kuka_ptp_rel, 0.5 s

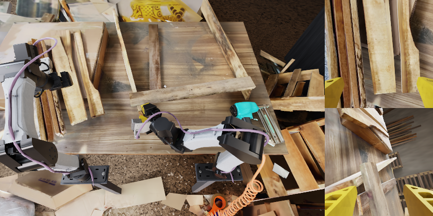R joints 66 87 31 44 27 -62, 234 36 182, 76 62 -18, 38 -20 91, 59. L joints 14 81 93 -74 -2 -5, 308 391 290, 45 14 -88, 32 -95 1, 94. Camera -162 -50 903, 50 0 -87, -2 -100 -1

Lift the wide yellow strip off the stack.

R: PTP_REL {A1 4.63, A2 14.03, A3 7.33, A4 8.60, A5 0.78, A6 -6.72}
R: GRIP(60.5)
L: PTP_REL {A1 0.12, A2 -0.09, A3 0.03, A4 -0.16, A5 0.26, A6 0.04}
L: GRIP(94.0)
